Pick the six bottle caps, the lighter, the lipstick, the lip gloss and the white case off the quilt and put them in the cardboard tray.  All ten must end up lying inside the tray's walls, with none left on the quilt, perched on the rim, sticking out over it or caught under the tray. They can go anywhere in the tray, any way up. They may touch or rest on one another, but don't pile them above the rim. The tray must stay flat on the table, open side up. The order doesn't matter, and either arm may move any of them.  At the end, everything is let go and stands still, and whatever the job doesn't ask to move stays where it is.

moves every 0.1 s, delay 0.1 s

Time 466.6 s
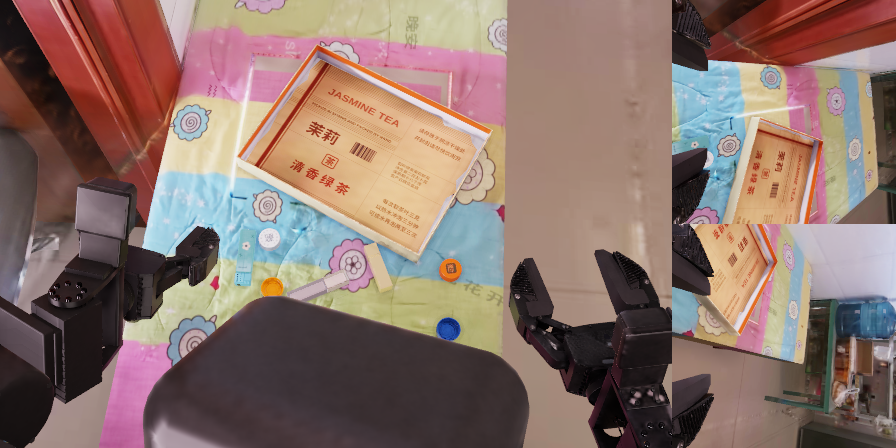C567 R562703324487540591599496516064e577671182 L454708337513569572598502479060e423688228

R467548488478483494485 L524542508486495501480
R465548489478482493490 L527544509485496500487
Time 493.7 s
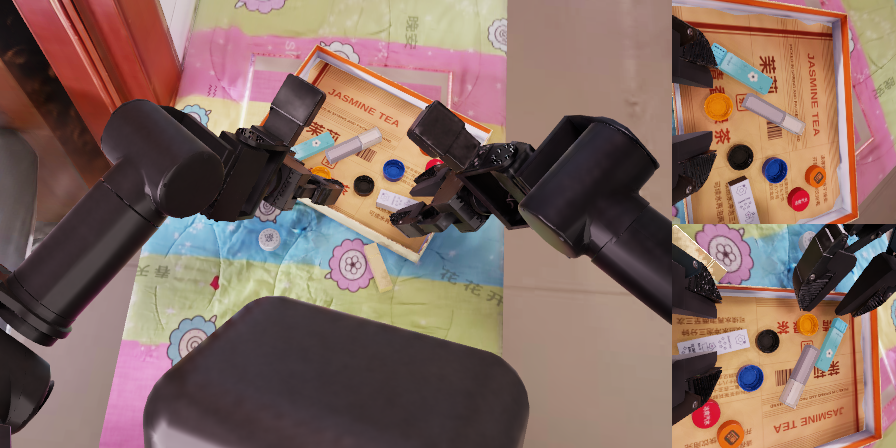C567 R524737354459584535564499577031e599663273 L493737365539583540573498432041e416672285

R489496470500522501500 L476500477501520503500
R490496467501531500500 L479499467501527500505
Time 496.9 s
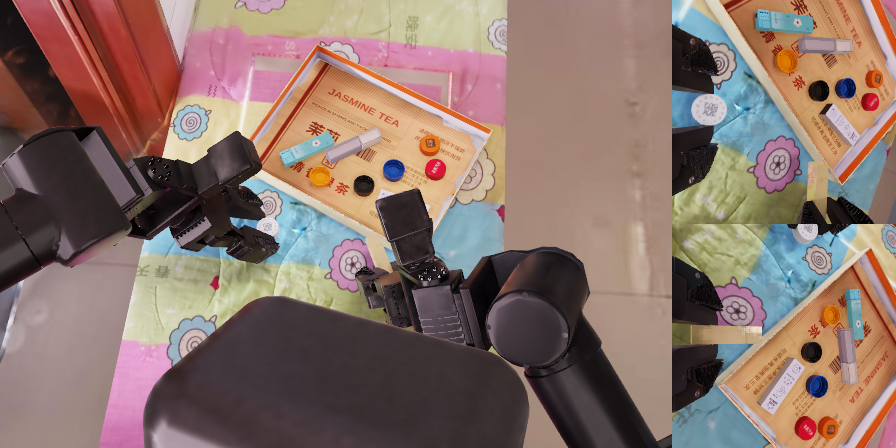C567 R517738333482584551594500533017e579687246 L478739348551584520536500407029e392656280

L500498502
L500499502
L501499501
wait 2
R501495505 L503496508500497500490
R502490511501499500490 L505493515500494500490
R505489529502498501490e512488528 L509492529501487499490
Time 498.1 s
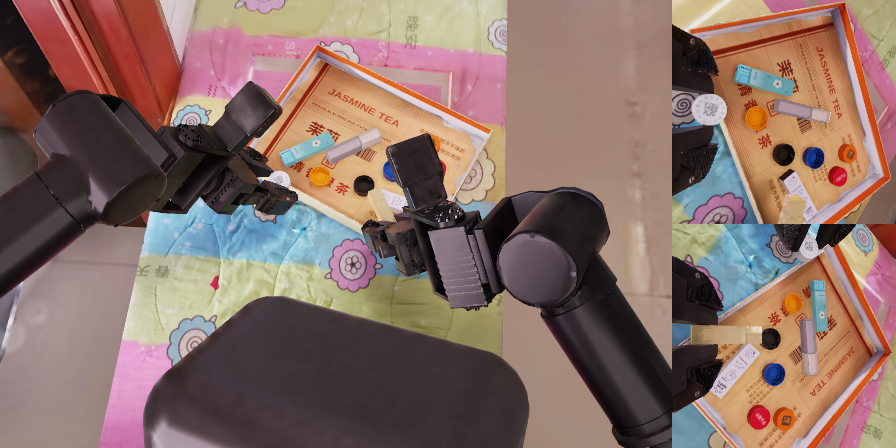C567 R520733354475581553591501541017e585678263 L482736369537584540571502430029e408666286

R514500560504492500490 L516501539499465498490
R514504559504493500490 L515503539499465498490
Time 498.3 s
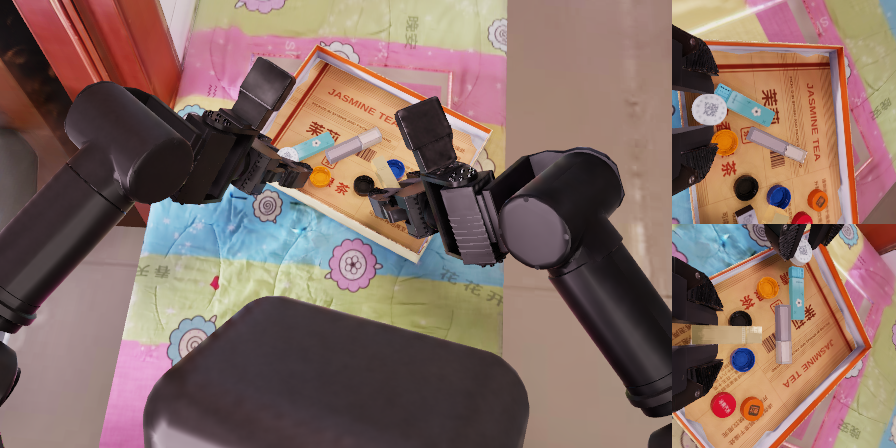C567 R522733366471580553588501547017e587673271 L485736378526583549587503450029e421672287

R514508557503493501490 L516505539498465497490
R513516553502494500490 L515509540499467498490
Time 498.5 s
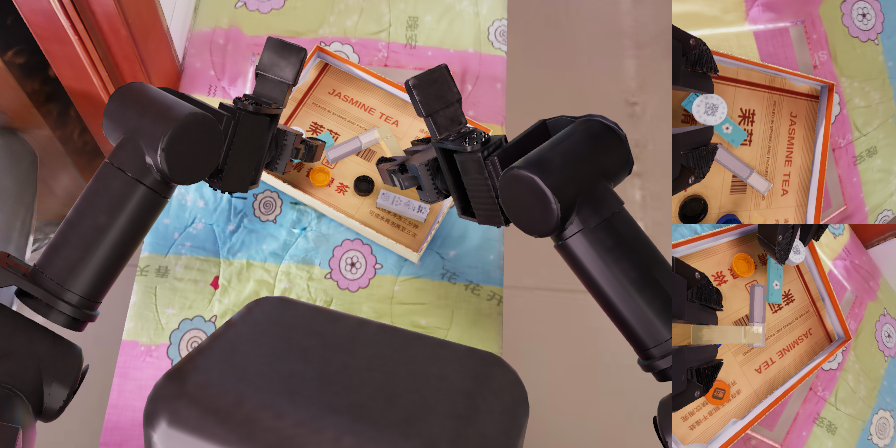C567 R524734378467578553586501551017e586668278 L487737386513583553596501474029e435675289

R512521550502495500490 L516512542500470498490
R508527531501497500490 L512517532499478499490
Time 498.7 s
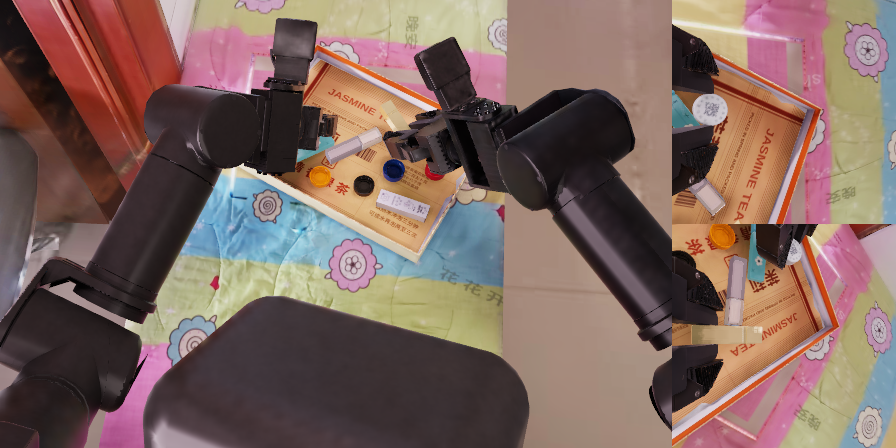C567 R525737388464576553583501555017e583664283 L490740394502583555600500496029e447673292

R510529517500499499490 L508520522499485500490
R505525505 L502519511500492501490e509482516
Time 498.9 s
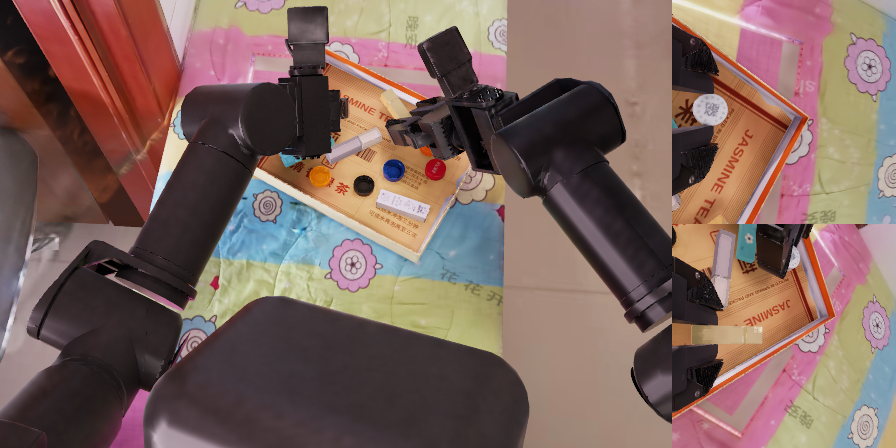C567 R527742392463576553583500556017e579663286 L493744399497584555600499508029e453669295

R503516502 L499516503
R502509500500500499514 L498510500500500501514
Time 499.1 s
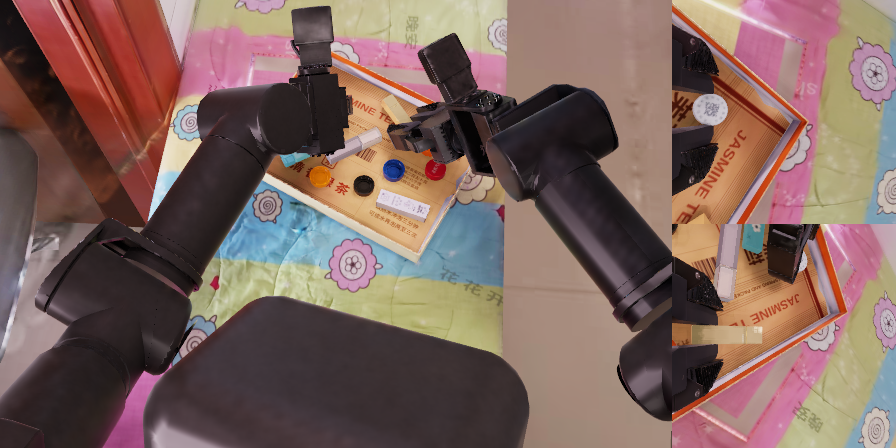C567 R527746393464577553583500556017e577663287 L493747400495584555600500509029e454667297

R501505500500500500511 L499506500500500500513
R501503500500500500509 L501501501500500500511
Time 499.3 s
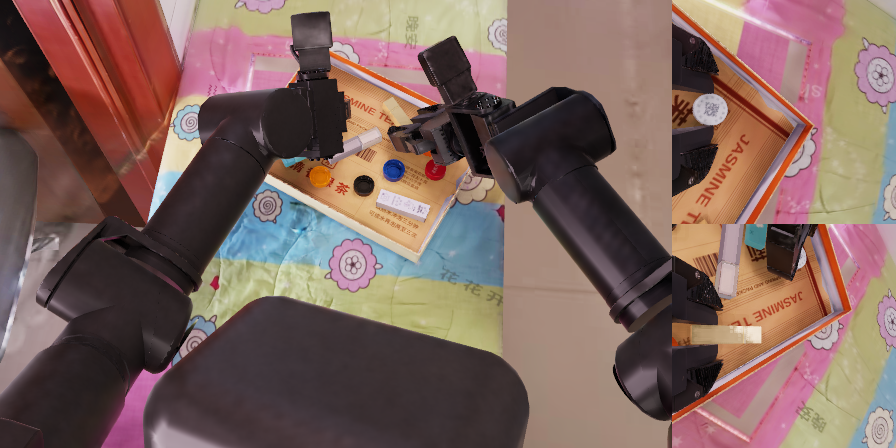C567 R528746393464576553583500556024e577663287 L493748400495584555600499510036e455667298

R501502499 L500501500500500501505
R501502499
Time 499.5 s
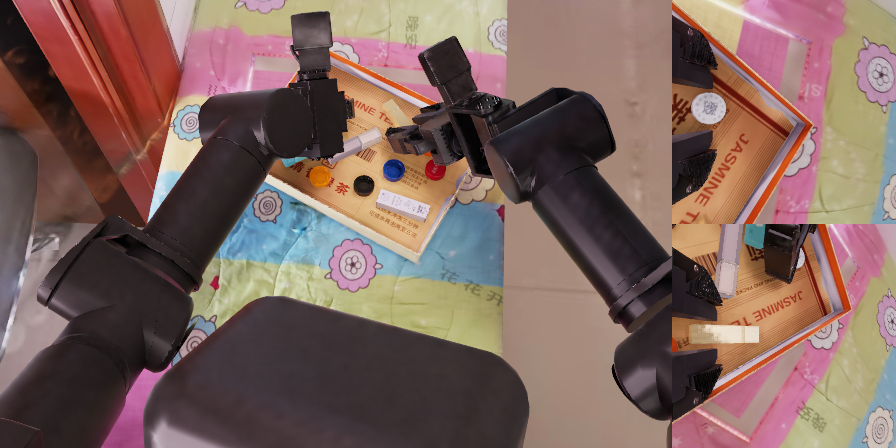C567 R528747393464577553583500556026e576663287 L493748400495584555600500510040e455667298

hold
R500502499
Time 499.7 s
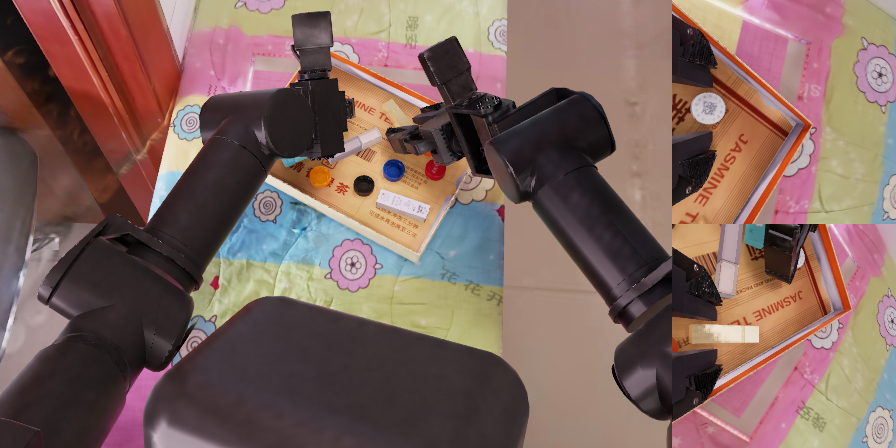C567 R528746393464577553583500556027e576663287 L493748400495584555600500510041e455666298

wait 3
R500490499 L500489500
R500480499 L500479500
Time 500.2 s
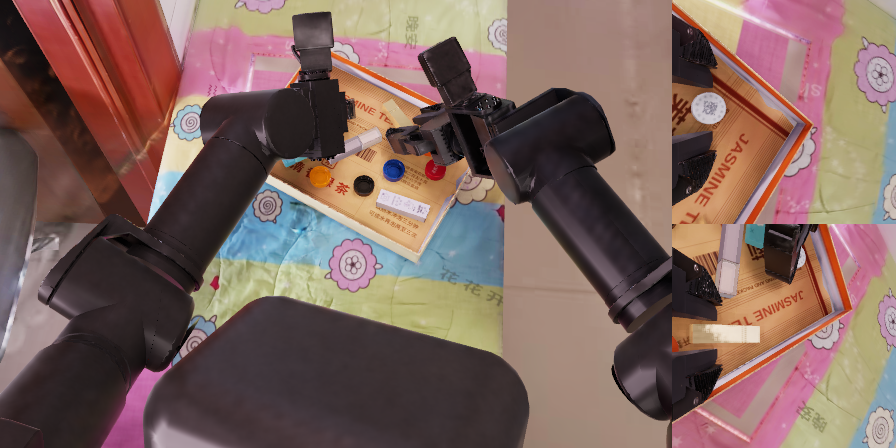C567 R528746392464577553583500556027e577663287 L493748400494584554600501510041e455667298

R505458497 L496459498
R508443495 L491446494
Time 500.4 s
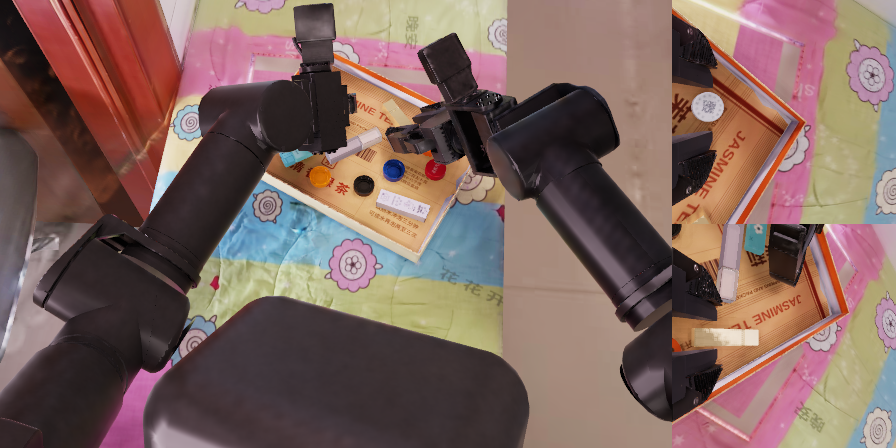C567 R528741390464578552583501556027e581662286 L492740399494584554600501510041e452668297

R517441485502499500517 L479446486501500499510e463510492
R524448473502499500517 L469452476501500498510e456513486
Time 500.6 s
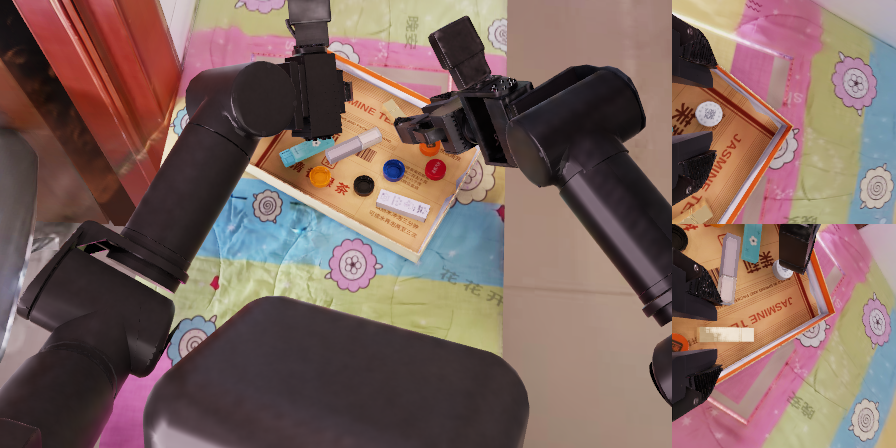C567 R531728388464577553583501556030e589660283 L490727397495584554599500510042e446670296

R536470461501500500529 L455474465500501500518
R537484454501499500522 L453488461500500500514
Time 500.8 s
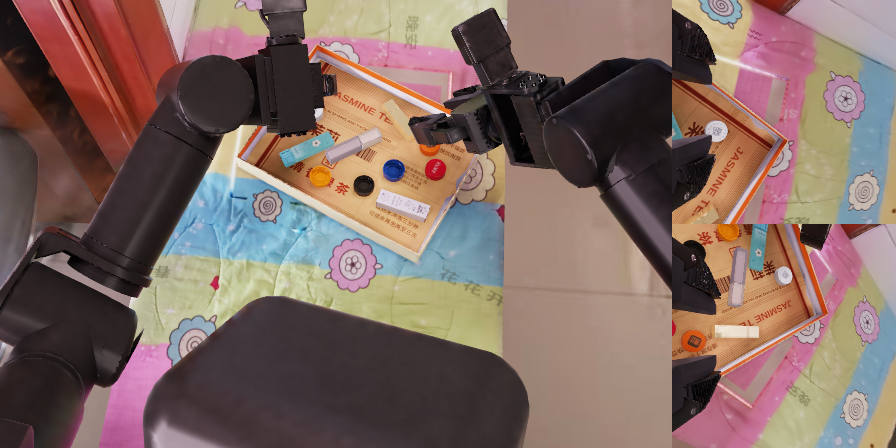C567 R538721381464576553583500556045e598659277 L482720390495584555600499509051e437673292

R532496459500499500515 L457499466500499501509
R524498469500500500506e524502469 L469501474
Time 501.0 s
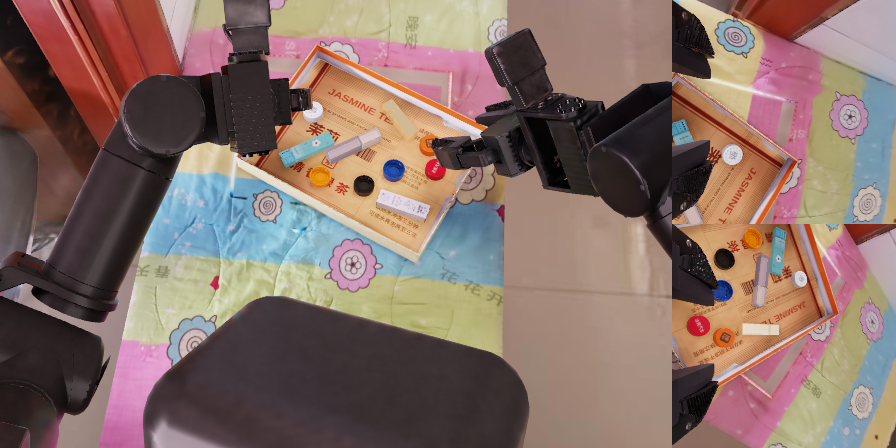C567 R545721372464577553583500556058e605659270 L472720383494584555600500510059e430676286

R511498485e510503483 L484501486
R504499495 L493501495e490500496
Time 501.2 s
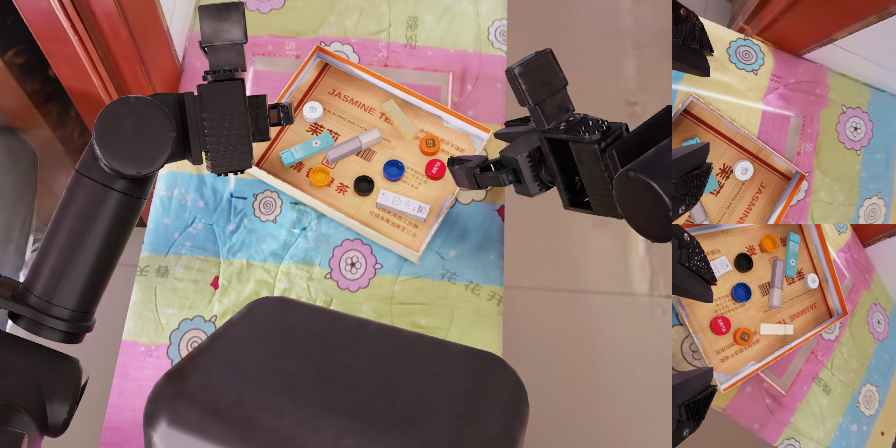C567 R548721368464577553583500556059e608659266 L468721380494584555600501510059e427678283

Le494498500
hold
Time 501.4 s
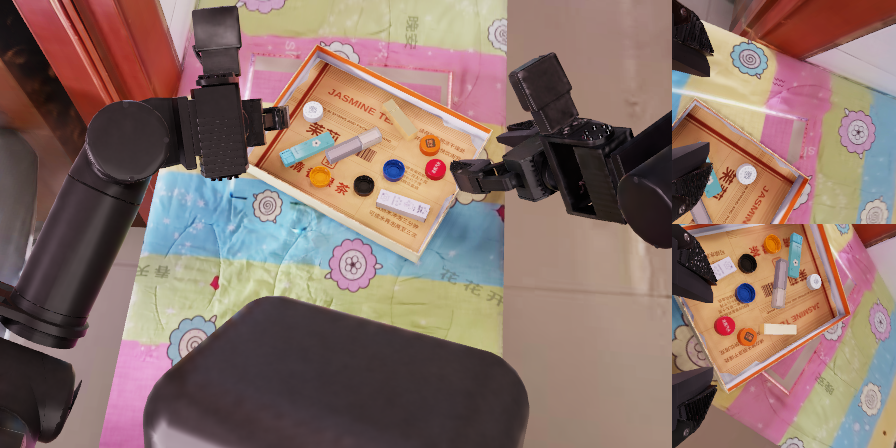C567 R548720368464577553583500556059e608660265 L468721380494584554599500510059e425678282

hold
hold
